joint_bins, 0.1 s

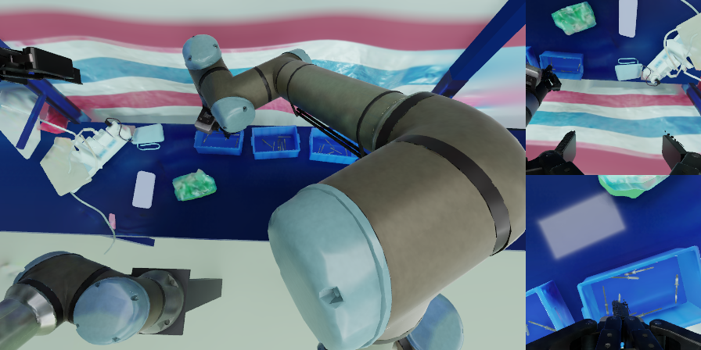R joints 120 -62 93 -121 -91 52, 477 134 73, -1 -1 -100, 36 93 -1, 1. L joints 73 -127 111 -103 -83 -16, 369 364 433, 49 0 -87, -2 100 -2, 88. Camera 74 -5 768, 36 4 -93, 3 -100 -3

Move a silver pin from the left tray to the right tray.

128 128 128 128 128 128 1 128 128 128 128 128 128 255
